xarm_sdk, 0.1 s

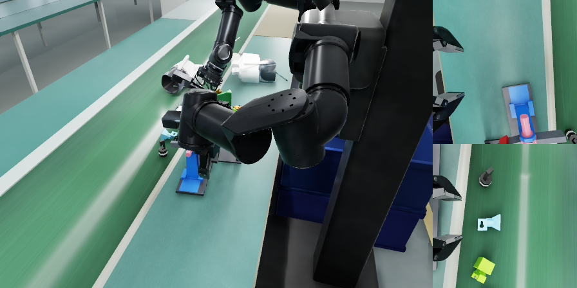R 475 -94 114, 45 11 -89, 11 -99 -6, 54. L 259 301 202, 3 -8 -100, -8 -99 8, 64. Camera 52 989 788, 21 -79 -57, -97 -26 0
right.set_servo_cartesian([475.3, -94.4, 114.1, -176.0, -27.5, 4.4])
right.set_gripper_position(433)
left.set_servo_cartesian([259.2, 301.0, 202.0, 175.5, -2.2, -4.5])
left.set_gripper_position(507)

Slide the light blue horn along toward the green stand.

right.set_servo_cartesian([505.4, -100.0, 80.0, -179.1, -26.1, 3.9])
right.set_gripper_position(441)
left.set_servo_cartesian([259.2, 301.2, 201.7, 175.5, -2.2, -4.5])
